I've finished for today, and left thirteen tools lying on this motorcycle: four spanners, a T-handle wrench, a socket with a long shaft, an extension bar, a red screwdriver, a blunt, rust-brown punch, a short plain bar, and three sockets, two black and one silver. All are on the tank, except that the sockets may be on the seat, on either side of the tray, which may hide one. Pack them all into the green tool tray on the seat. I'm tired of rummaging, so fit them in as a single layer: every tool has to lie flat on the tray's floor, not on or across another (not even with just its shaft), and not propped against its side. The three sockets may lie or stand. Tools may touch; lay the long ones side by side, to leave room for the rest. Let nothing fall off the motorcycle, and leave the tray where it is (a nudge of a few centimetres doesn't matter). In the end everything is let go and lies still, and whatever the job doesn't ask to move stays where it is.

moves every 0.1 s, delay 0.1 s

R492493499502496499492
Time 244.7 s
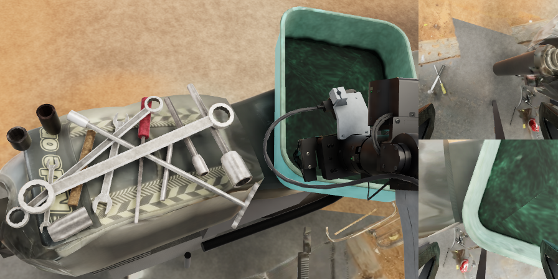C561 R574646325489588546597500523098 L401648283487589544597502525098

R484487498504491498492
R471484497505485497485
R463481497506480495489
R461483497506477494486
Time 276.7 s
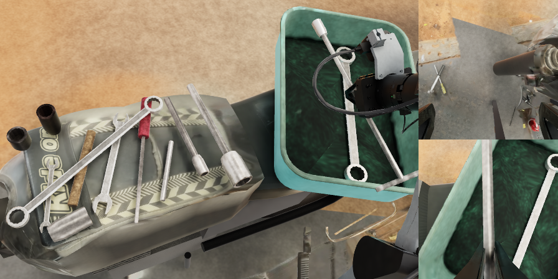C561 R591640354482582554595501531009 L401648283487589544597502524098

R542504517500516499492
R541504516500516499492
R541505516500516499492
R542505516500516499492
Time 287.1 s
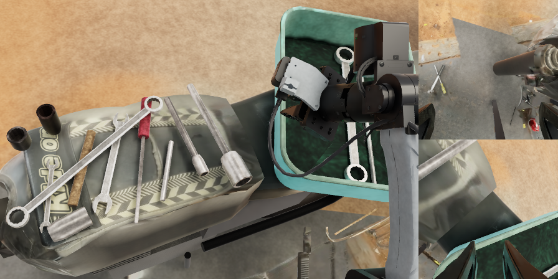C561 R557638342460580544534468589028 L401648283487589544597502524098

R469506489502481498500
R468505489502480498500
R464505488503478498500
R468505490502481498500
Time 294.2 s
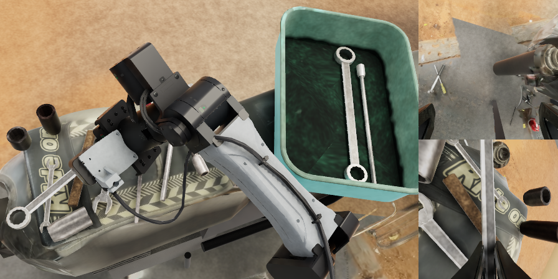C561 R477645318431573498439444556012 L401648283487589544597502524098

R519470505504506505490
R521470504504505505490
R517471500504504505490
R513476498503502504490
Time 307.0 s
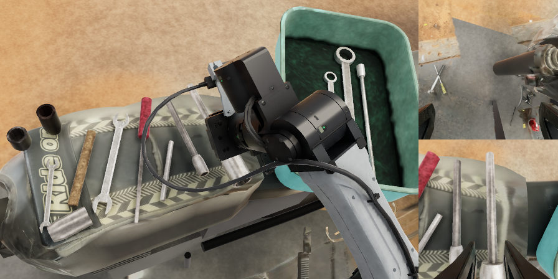C561 R528639331480585550591497541029 L401648283487589544597502524098

R479513499496500500500
R482513501497500499500
R484512502
R485511501
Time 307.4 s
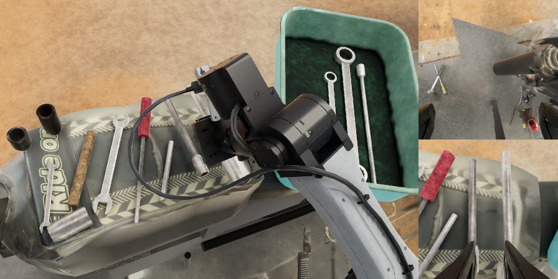C561 R523640329478585548591499542029 L401648283487589544597502524098

R485512501498500499500
R485513501497499499500
R488514501497500498500
R490514502497500497500
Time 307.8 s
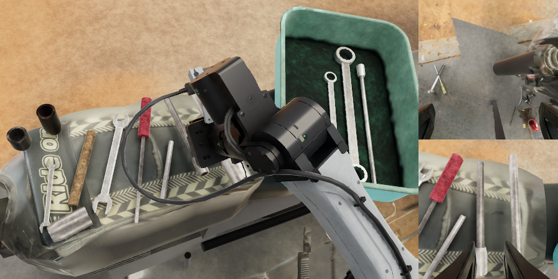C561 R521640328477584549591500543029 L401648283487589544597502524098

R492513503497500497500
R493513503497500497500
R493512503497500498500
R493512503497499498500
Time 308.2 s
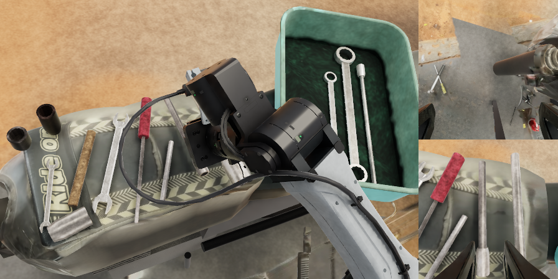C561 R520641328477584549591500542029 L401648283487589544597502524098

R494510502497499498500
R496506501
R498502500
hold
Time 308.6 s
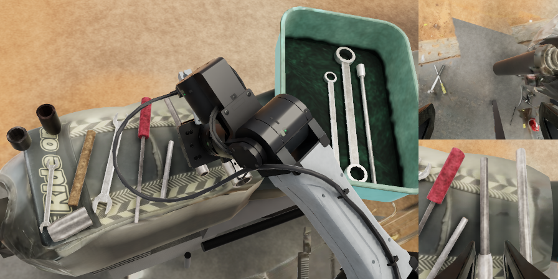C561 R518644329479586547590499543029 L401648283487589544597502524098

R500498499
R500498499
R500498499
R500498499
R500498499
R500498499
R500498500
R500498500
R500498500
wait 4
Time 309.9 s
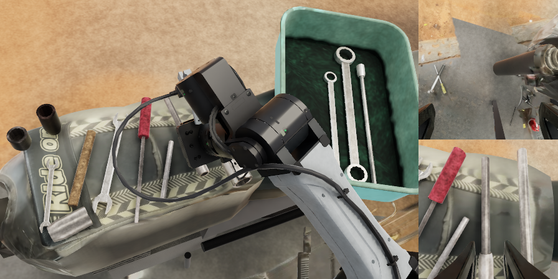C561 R518643329478586546590500543029 L401648283487589544597502524098

R497507503
R494515506501501500500
R494523506
R498529502
R501524498
R504517496
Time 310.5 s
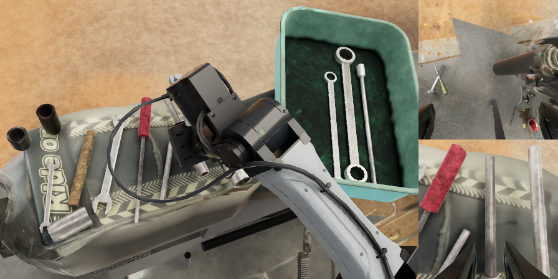C561 R515651332479586546590499543029 L401648283487589544597502524098

R505510496
R505507496
R504505497
R504503497
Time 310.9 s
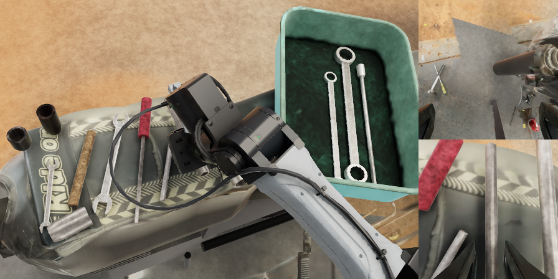C561 R515655331479586546590499543029 L401648283487589544597502524098

R503501498501502500471
R503500498501502500471
R503500498501501500489
R503500498501501500489
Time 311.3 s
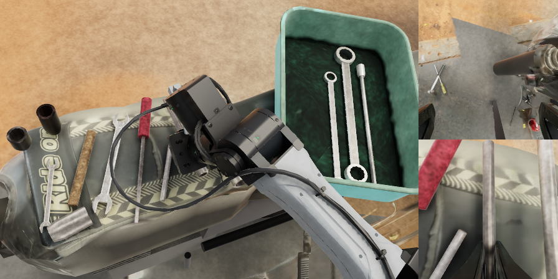C561 R516656331479586546590499543012 L401648283487589544597502524098

R503500499501501500489
R502493500
R501486500
R504471499
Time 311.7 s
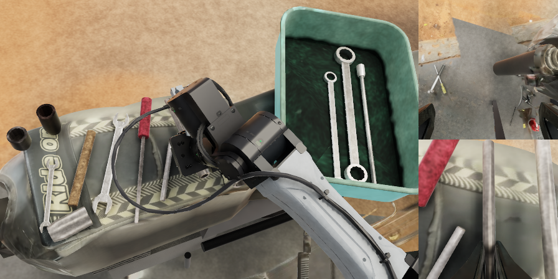C561 R517655330479586546591499542012 L401648283487589544597502524098

R503458501
R505465502503500502490
R507479503
R510490501
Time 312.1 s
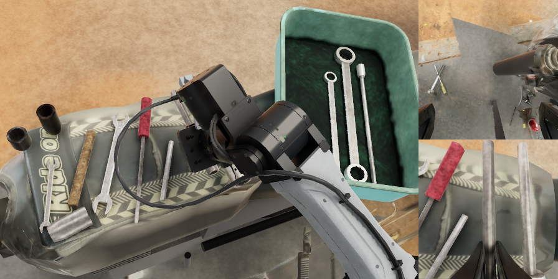C561 R519645328479586547591499542012 L401648283487589544597502524098

R510489500
R510486501
R510484501
R511482499503499502490
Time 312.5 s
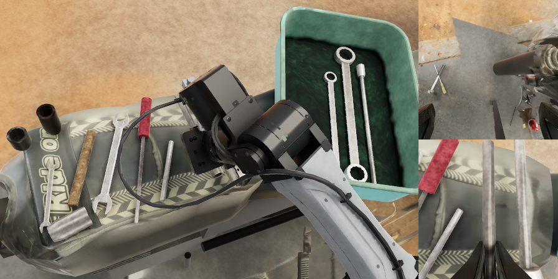C561 R521646327481587545591498542012 L401648283487589544597502524098

R511481498503499503490
R510480499503499503490
R507483500503499503490
R505485501502498502490
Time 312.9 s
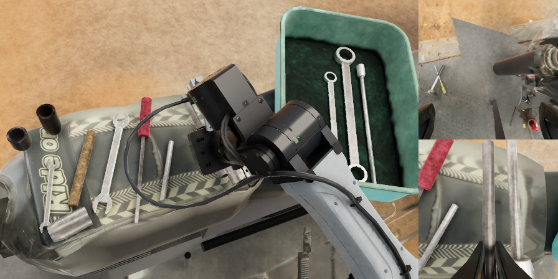C561 R523644326481587545591498541012 L401648283487589544597502524098

R504487501502498502490
R503488502502498502490
R502490503502499502490
R502490503502499502490
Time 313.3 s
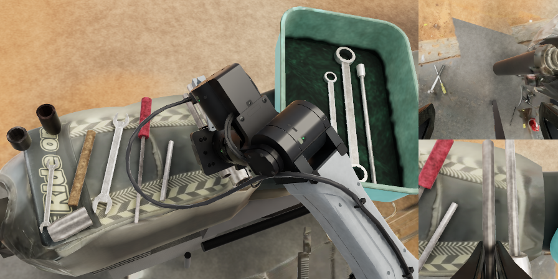C561 R524643326481587546591498542012 L401648283487589544597502524098

R502492502
R501495501
hold
hold
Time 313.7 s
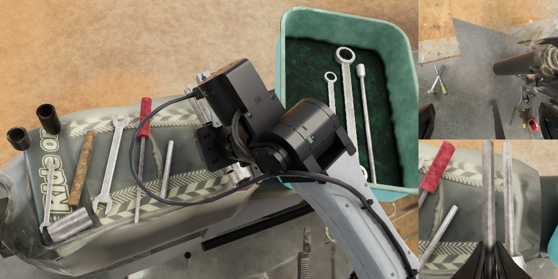C561 R524640326479586547591499542012 L401648283487589544597502524098

hold
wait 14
R513502502500501499490
R526502504501502498490
R538502505501503497490
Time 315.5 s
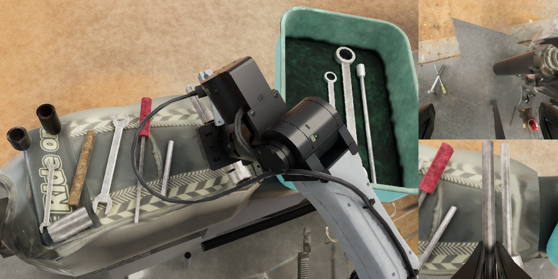C561 R526640328480586547591499541012 L401648283487589544597502524098

R542500502502502496490
R541497501503501497490
R541498500503501496490
R541499501503501495490
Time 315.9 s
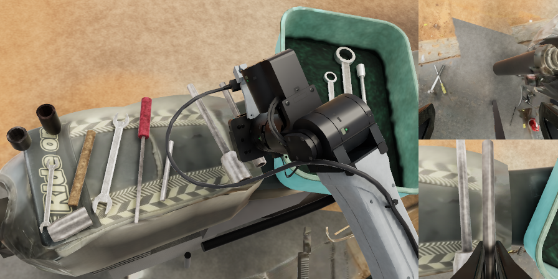C561 R540641331487586549594495534012 L401648283487589544597502524098

R539501502503501495490
R540501502503501494490
R541501502502502494490
R540501502502502493490
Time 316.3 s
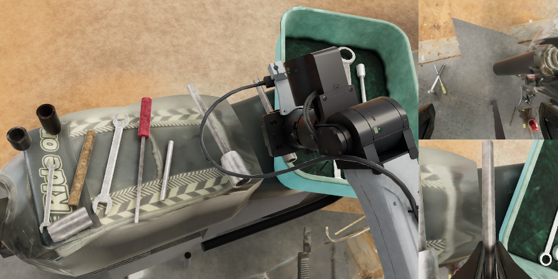C561 R555641334495586551595489528012 L401648283487589544597502524098

R540501502502502493490
R540501502502503492490
R541501502502503492490
R542501502502503491490
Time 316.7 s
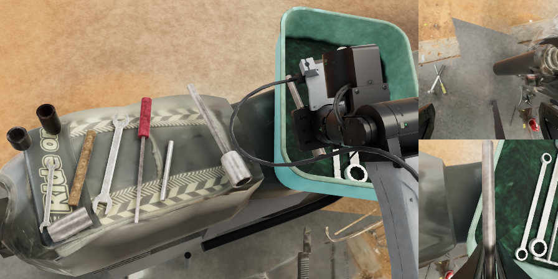C561 R569641337503585552596483521012 L401648283487589544597502524098

R543501502502504491490
R542501501501504490490
R542501501501504490490
R543501502500504490490
